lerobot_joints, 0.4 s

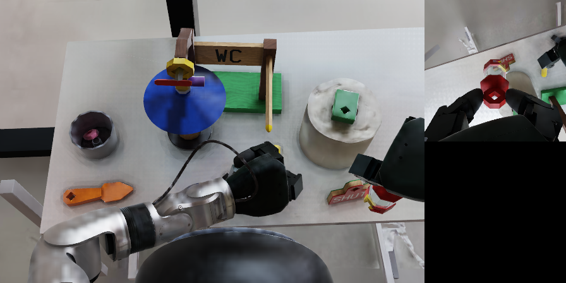R joints -53 -116 66 -26 -29 -28 -25, 227 -204 201, 25 -7 -97, 28 96 0, 28, tips -14 68 131, -15 104 129, -50 44 61. L joints -47 24 -78 12 92 10 11, 303 -53 49, 55 -4 -83, -7 -100 0, 29, tips 27 67 121, 31 103 127, 53 42 46. Camera -8 5 766, 46 3 -89, 1 -100 -3
{"right_j1.pos": -52.7, "right_j2.pos": -116.3, "right_j3.pos": 66.4, "right_j4.pos": -25.6, "right_j5.pos": -29.4, "right_j6.pos": -28.2, "right_j7.pos": -25.2, "right_grip.pos": 30, "right_thumb_x.pos": -14.2, "right_thumb_y.pos": 67.7, "right_thumb_z.pos": 131.3, "right_index_x.pos": -14.8, "right_index_y.pos": 104.3, "right_index_z.pos": 128.7, "right_middle_x.pos": -50.0, "right_middle_y.pos": 43.9, "right_middle_z.pos": 61.3, "left_j1.pos": -46.8, "left_j2.pos": 24.2, "left_j3.pos": -77.7, "left_j4.pos": 12.1, "left_j5.pos": 91.6, "left_j6.pos": 9.7, "left_j7.pos": 11.5, "left_grip.pos": 31, "left_thumb_x.pos": 27.2, "left_thumb_y.pos": 67.2, "left_thumb_z.pos": 121.4, "left_index_x.pos": 30.5, "left_index_y.pos": 103.2, "left_index_z.pos": 126.7, "left_middle_x.pos": 52.8, "left_middle_y.pos": 41.5, "left_middle_z.pos": 46.1}

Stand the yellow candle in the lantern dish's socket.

{"right_j1.pos": -52.7, "right_j2.pos": -116.3, "right_j3.pos": 66.4, "right_j4.pos": -25.6, "right_j5.pos": -29.4, "right_j6.pos": -28.2, "right_j7.pos": -25.2, "right_grip.pos": 0, "right_thumb_x.pos": -14.2, "right_thumb_y.pos": 68.1, "right_thumb_z.pos": 131.0, "right_index_x.pos": -14.9, "right_index_y.pos": 104.6, "right_index_z.pos": 128.8, "right_middle_x.pos": -50.0, "right_middle_y.pos": 43.9, "right_middle_z.pos": 61.2, "left_j1.pos": -49.8, "left_j2.pos": 17.3, "left_j3.pos": -77.4, "left_j4.pos": 22.8, "left_j5.pos": 89.3, "left_j6.pos": 6.5, "left_j7.pos": 14.7, "left_grip.pos": 37, "left_thumb_x.pos": 27.1, "left_thumb_y.pos": 67.5, "left_thumb_z.pos": 121.3, "left_index_x.pos": 30.5, "left_index_y.pos": 103.1, "left_index_z.pos": 126.7, "left_middle_x.pos": 52.8, "left_middle_y.pos": 41.5, "left_middle_z.pos": 46.1}
